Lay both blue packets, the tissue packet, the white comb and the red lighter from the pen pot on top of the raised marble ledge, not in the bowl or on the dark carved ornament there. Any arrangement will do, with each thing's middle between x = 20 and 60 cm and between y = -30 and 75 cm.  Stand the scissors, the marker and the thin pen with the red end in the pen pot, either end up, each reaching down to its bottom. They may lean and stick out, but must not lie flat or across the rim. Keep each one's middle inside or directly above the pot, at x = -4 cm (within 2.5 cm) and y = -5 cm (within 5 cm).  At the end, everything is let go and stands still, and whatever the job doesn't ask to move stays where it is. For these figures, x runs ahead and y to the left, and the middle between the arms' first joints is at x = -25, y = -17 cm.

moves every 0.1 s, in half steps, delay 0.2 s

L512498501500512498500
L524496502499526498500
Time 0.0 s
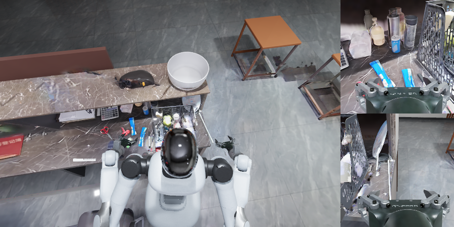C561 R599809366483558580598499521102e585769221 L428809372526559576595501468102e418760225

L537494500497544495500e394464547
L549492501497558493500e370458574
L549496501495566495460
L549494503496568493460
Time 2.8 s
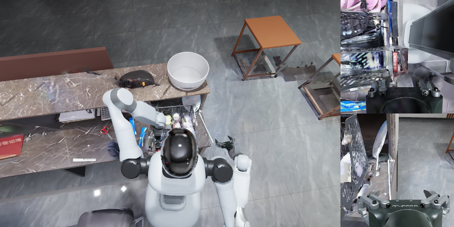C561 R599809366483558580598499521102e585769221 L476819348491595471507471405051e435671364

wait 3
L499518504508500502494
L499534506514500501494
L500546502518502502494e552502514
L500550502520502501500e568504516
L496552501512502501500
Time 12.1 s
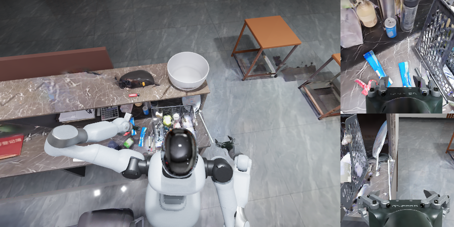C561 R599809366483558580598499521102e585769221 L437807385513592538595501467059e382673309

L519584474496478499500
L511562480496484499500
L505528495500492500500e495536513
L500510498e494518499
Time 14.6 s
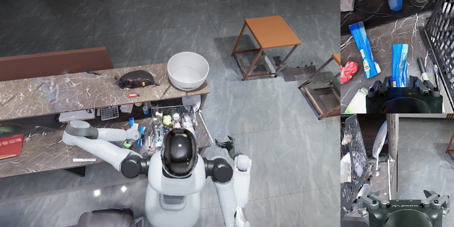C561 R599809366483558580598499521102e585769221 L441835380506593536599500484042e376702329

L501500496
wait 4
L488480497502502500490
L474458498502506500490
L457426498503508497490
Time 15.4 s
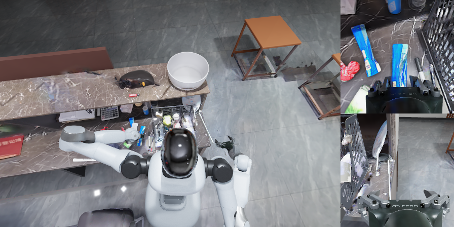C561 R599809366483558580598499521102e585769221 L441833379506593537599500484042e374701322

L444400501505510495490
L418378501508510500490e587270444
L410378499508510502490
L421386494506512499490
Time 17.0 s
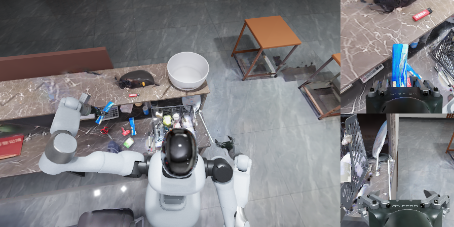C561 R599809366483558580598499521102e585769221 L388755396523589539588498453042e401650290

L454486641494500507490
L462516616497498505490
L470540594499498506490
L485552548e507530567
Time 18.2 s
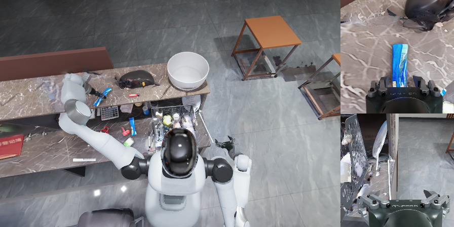C561 R599809366483558580598499521102e585769221 L377763430518593532588499452059e399661330

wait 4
L497476495
L495452488
L502440455503488503500
L515446419505478505500
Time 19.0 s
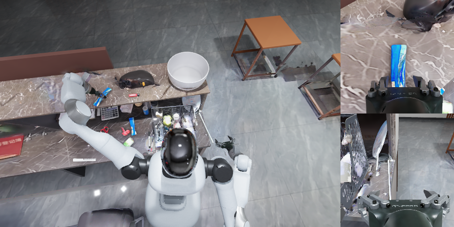C561 R599809366483558580598499521102e585769221 L377760430519593532587499451059e400659327

L544488391503472503500
L561532381503468503500e554436385
L573572382500468500500e562444418
L573588392500468502500
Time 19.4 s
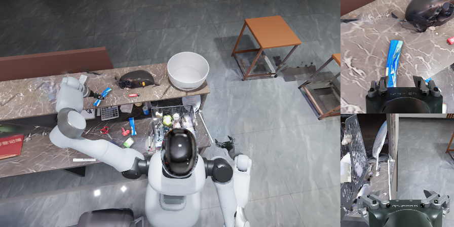C561 R599809366483558580598499521102e585769221 L380751416509591540595505468059e404649309

L573610417498470500500
L576620438497474497500e511496515
L570630465497478495500e487514555
L566634483497480495500
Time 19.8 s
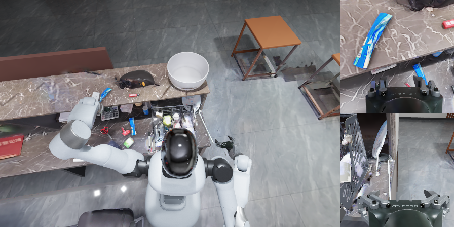C561 R599809366483558580598499521102e585769221 L392767400498590543599507491059e412643300

L563636494496482493500
L560634500495484495500
L556630505497482495500
L556630505497482495500e429606590
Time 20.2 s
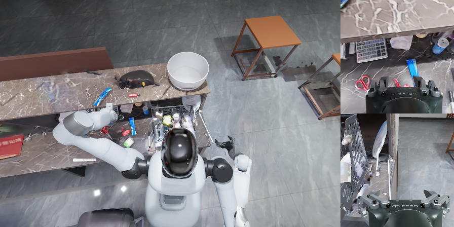C561 R599809366483558580598499521102e585769221 L404793399494590542600504506059e405650315

L554626505497484495500e428618578
L551618510499484494500
L537588509499488496500
L524564504499490498500e477572536
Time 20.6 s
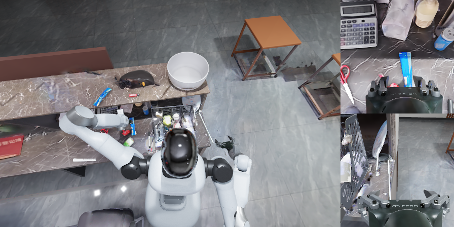C561 R599809366483558580598499521102e585769221 L415819401491591540598501519059e394669333

L511530505e479544510
L504510499
hold
hold
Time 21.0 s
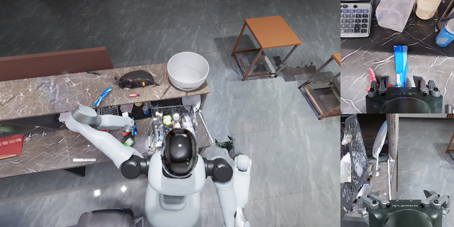C561 R599809366483558580598499521102e585769221 L419830401490592539597500524059e391682341

hold
L499522506
L500546510500498500500
L497560512
L496558518500498500500e491560522
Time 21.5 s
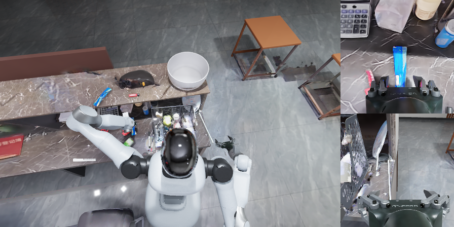C561 R599809366483558580598499521102e585769221 L419834402490591539597500525059e390685343

L493546519e487554511
L492538515
L497518512500498500460
L499506504500500500460
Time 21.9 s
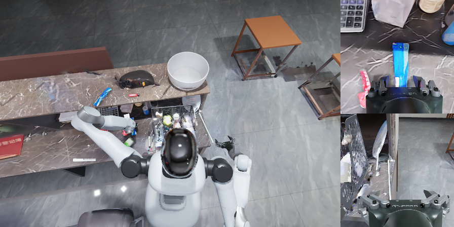C561 R599809366483558580598499521102e585769221 L418844405490591539597500526059e390694347

L501500502500500500460
L500500500500500500460
L500500500500500500460
L500500498500500500460
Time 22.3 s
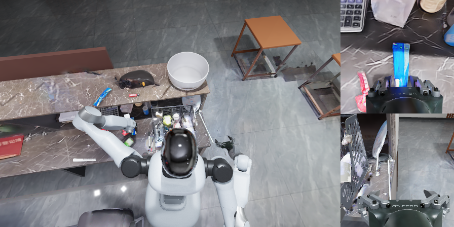C561 R599809366483558580598499521102e585769221 L418844406490591539596500526044e390695348

L501484494
L502466490
L504448484e471478450
L505438479e465476438
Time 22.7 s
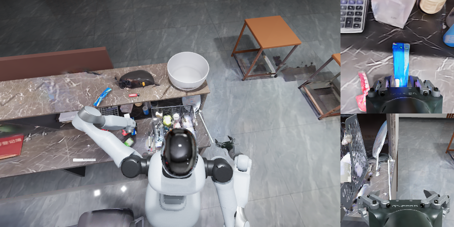C561 R599809366483558580598499521102e585769221 L418842406489591539596500526044e389694347

L506462483
L506488491
L498502491
hold
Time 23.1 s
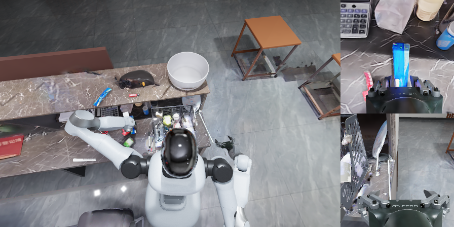C561 R599809366483558580598499521102e585769221 L419833404490591540597500526044e385690339

hold
hold
hold
hold
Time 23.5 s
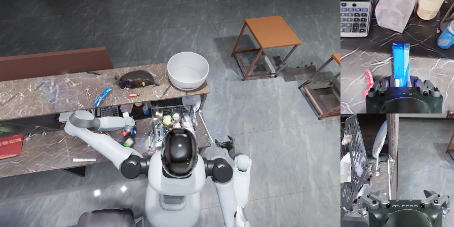C561 R599809366483558580598499521102e585769221 L419833403490591539597500526044e385690338

hold
L492482492502504500490
L483464484501508502490
L474434469503514503490
L466410459505520503490
L462400450506522501490e499412372
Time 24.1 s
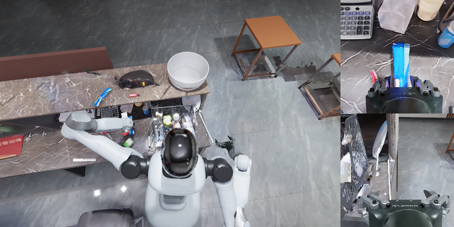C561 R599809366483558580598499521102e585769221 L415826400490590541598502520044e383683328

L457396449506522501490e532390380
L453392448505522503490
L449392447507522506490
L451392447507522506490
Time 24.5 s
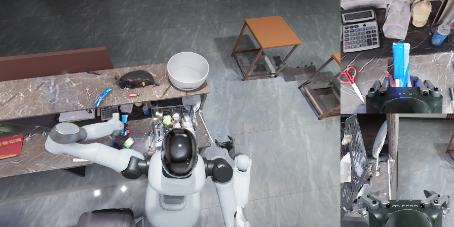C561 R599809366483558580598499521102e585769221 L408807392496589546600502505044e386667308

L450394449505522503490
L444392458505522503490
L436390465507520506490
L427388487507520506490
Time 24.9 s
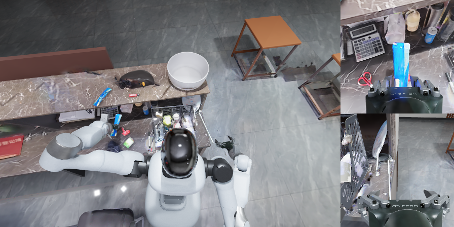C561 R599809366483558580598499521102e585769221 L400786382503587550599505487044e402649288

L421390506503520503490e523496454
L410402541501516504490e490506500
L406412568499512504490
L416436595496510501490
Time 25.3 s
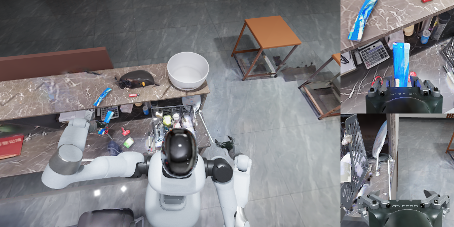C561 R599809366483558580598499521102e585769221 L385763380509586550595507470044e409645279

L414450611496504501490
L423468619494502501490
L426476624492500500490
L431482626492500500490
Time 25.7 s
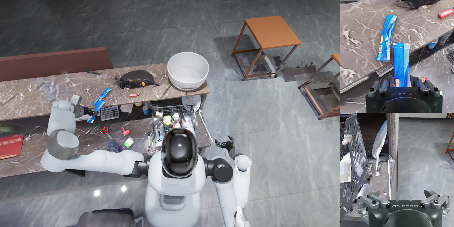C561 R599809366483558580598499521102e585769221 L372755396513588545594504465044e403649292

L431482626494498501490
L443508604496498501490
L453534579498500501490
L476546542
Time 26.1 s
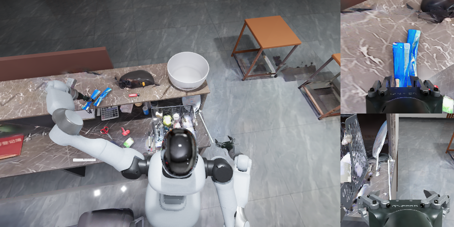C561 R599809366483558580598499521102e585769221 L360754419514591539594500465044e397657317

L489542520
L500522510502500500516
L503508505500500498516
L505498505500500498514
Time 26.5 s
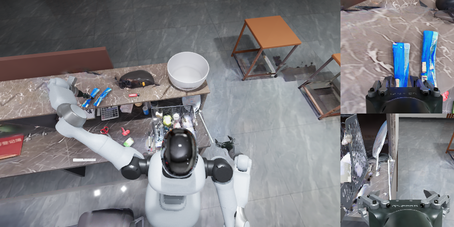C561 R599809366483558580598499521102e585769221 L355762427513592538594501465044e394665328

L503498503500500500505
L503498503
L503498503
L503498503
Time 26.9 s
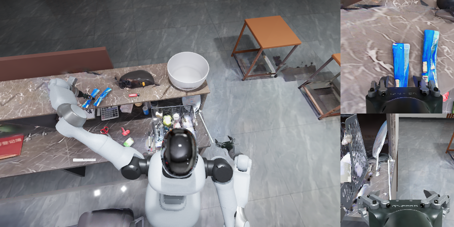C561 R599809366483558580598499521102e585769221 L355763427514592538594500466058e394665328

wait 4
L499476496
L496454489
L509442455
L525446422501502502500
L551488397501506502500
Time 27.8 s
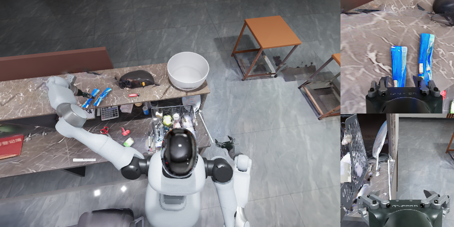C561 R599809366483558580598499521102e585769221 L356757425514591538594500465058e395662324

L568528387500506502500
L581562381498508500500
L583568390499510498500
L583584398499510498500
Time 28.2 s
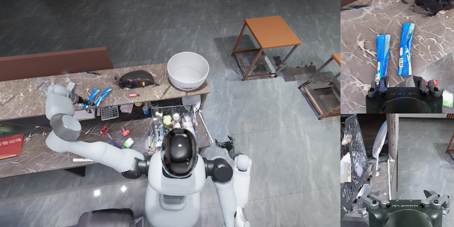C561 R599809366483558580598499521102e585769221 L366755404512591540592505462058e399652304

L579590408499510498500
L578602420499512496519
L572608431499512496519e474524471
L572616439497512493515e460534486
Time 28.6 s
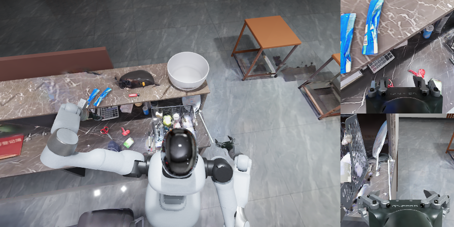C561 R599809366483558580598499521102e585769221 L379770389514591540590505456060e400650292

L570616447499512494500
L567616452499512496500
L567618450497512495500
L565618450497512493500
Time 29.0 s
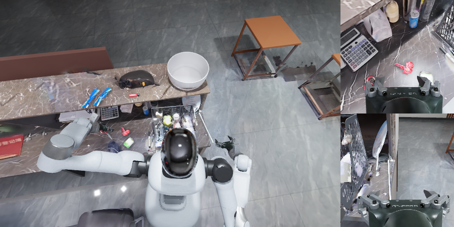C561 R599809366483558580598499521102e585769221 L391792378519590539586504449077e393656290

L564618447499512494500
L559612450499512496500
L559606452497510495500
L543578465499508496500
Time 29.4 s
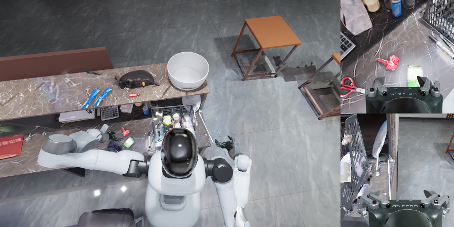C561 R599809366483558580598499521102e585769221 L403815369524590537581502441077e384667296

L533556473499506496500
L513528487
L504512493
L496504499
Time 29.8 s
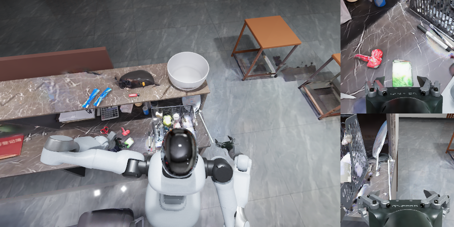C561 R599809366483558580598499521102e585769221 L412829364529589535578500437077e377678301

L499504498
hold
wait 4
L503522503
L506546508500498500500
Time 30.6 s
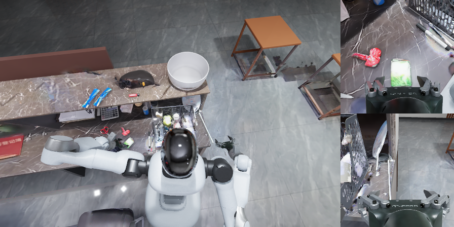C561 R599809366483558580598499521102e585769221 L412830363529589535577500437077e376680301

L511554513
L510552519502498500500
L510542519
L508534516
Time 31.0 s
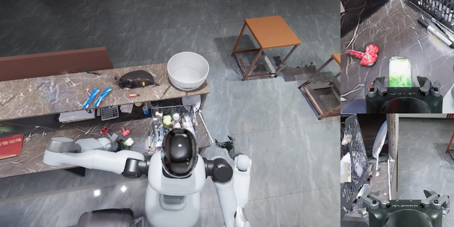C561 R599809366483558580598499521102e585769221 L413839364529589535578500438077e372689302

L503516513500500500460
L501504506500500500460
L499498504500500500460
L501498502500500500460
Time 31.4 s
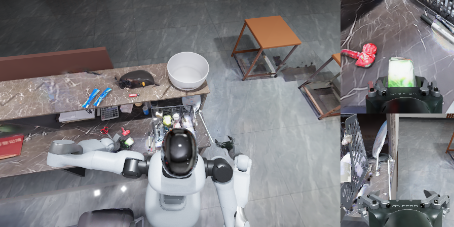C561 R599809366483558580598499521102e585769221 L415845366528589535578500438064e370697303

L501498502500500500460
L501498502500500500460
L499482498
L494464492
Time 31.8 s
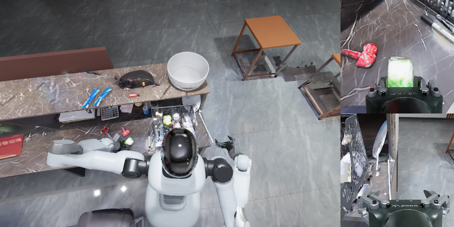C561 R599809366483558580598499521102e585769221 L414845366528589535578500438059e370696303

L491446488
L492436484
L496458489
L501488494
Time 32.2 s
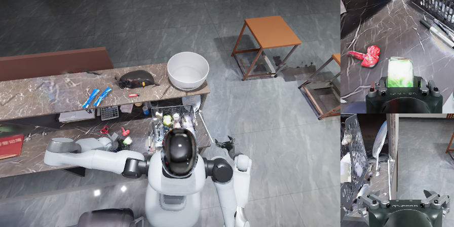C561 R599809366483558580598499521102e585769221 L413837365528589536579500438059e373688302

L503500495
hold
hold
hold
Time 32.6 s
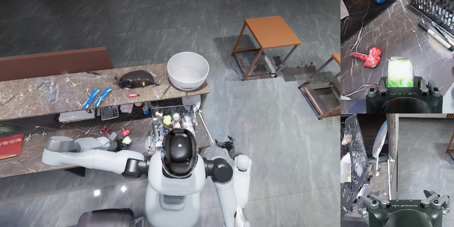C561 R599809366483558580598499521102e585769221 L412834364528589536578500438059e375683302

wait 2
L487480503500498500490
L473460508502496500490
L449426517504492501490
L436404518504490499490
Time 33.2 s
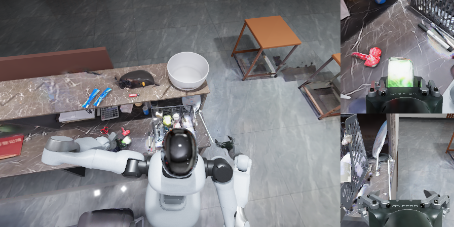C561 R599809366483558580598499521102e585769221 L411831364528589536579500439059e376680301

L423392523504490501490
L419390522504490501490
L416386525506490501490
L416386525506490501490
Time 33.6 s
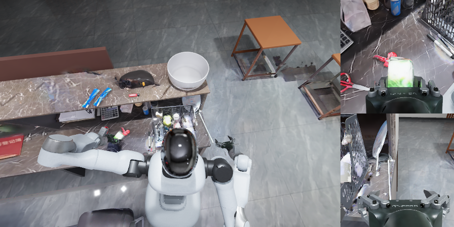C561 R599809366483558580598499521102e585769221 L397808368527588540583500445059e387663294

L416386525506488501490
L412386525506488501490
L411388528504488501490
L408388534503488503490
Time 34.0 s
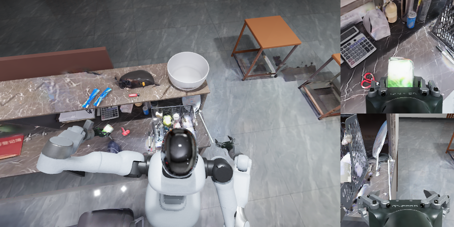C561 R599809366483558580598499521102e585769221 L384788372525586544587500450059e395654288

L406392550503488503490
L404400560503486503490
L403416574501484502490
L400426583500484502490
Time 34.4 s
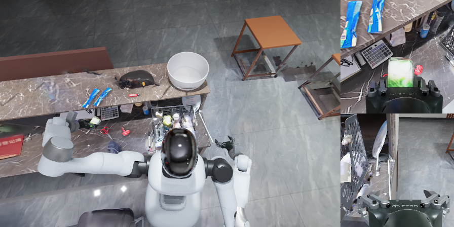C561 R599809366483558580598499521102e585769221 L367767379521585547591500458059e399651287

L403444596497484503490
L401454606495484505490
L410472612495484503490
L409480616495484503490e464566611
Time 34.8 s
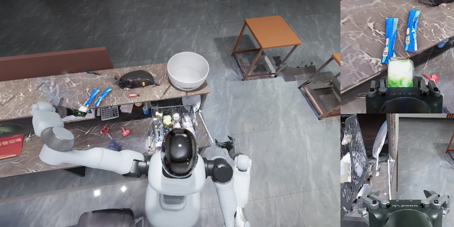C561 R599809366483558580598499521102e585769221 L350755395516587547595500469059e395655299

L427512594495488503490
L439536576499490504490
L466550541500494502490
L484550517
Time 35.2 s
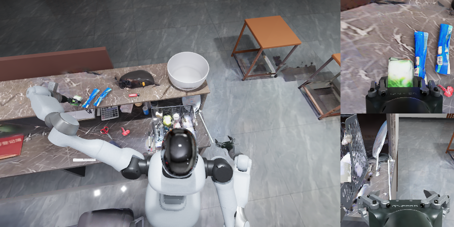C561 R599809366483558580598499521102e585769221 L335755415511589545597499477059e388667318

L494528507500498502520
L500512502500498500520
L501500502500500500518
L501498502500500500506
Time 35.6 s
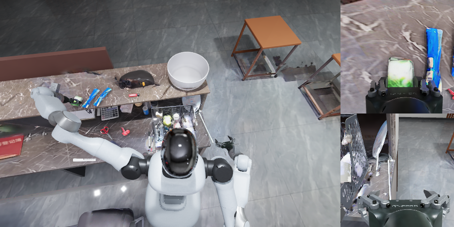C561 R599809366483558580598499521102e585769221 L332763419509589544598500480065e386673324

hold
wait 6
L497478493
L497454487
L491446451505512505500
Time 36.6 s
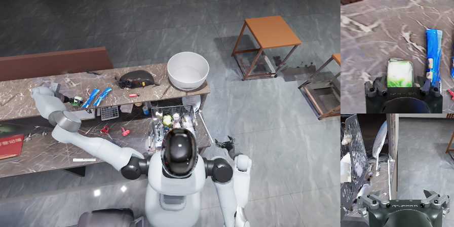C561 R599809366483558580598499521102e585769221 L332762419509589544598500480078e386672323

L489456415506522510500
L493502389508530510500
L500534385509538512500
L501562381505538514500
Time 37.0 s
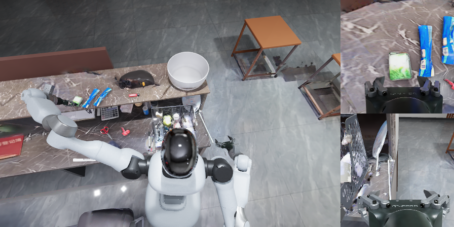C561 R599809366483558580598499521102e585769221 L330753408509588547595507469078e387667313

L502566385503538513500e486506419
L501570391501538513500e488512436
L501576398499538514500
L502588404492536515500
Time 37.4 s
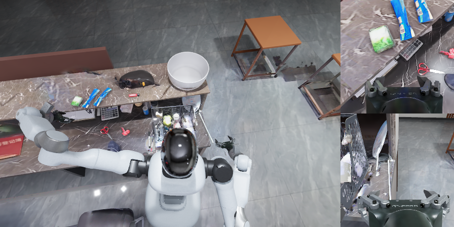C561 R599809366483558580598499521102e585769221 L328764382512587547578521441078e385665296

L501592410488534516500
L500600420486534517463
L504608423482532516463e486520499
L504612429479532518472e481526502
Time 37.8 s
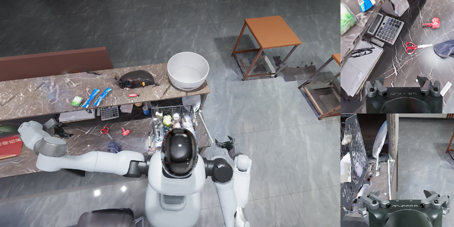C561 R599809366483558580598499521102e585769221 L326779366511591539560525424073e384666293

L504610439479530518491
L506612438477530517500
L507614434477530517500
L507614434477530517500
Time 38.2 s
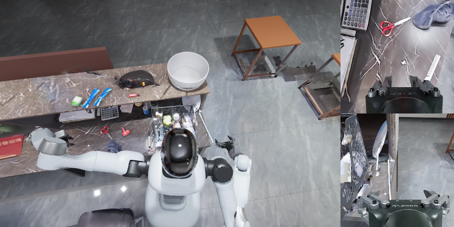C561 R599809366483558580598499521102e585769221 L325804351502598521534519408041e381671295

L507614436477528517500e477540519
L508608438480528516500
L507604442482526516500
L505580452485518511500
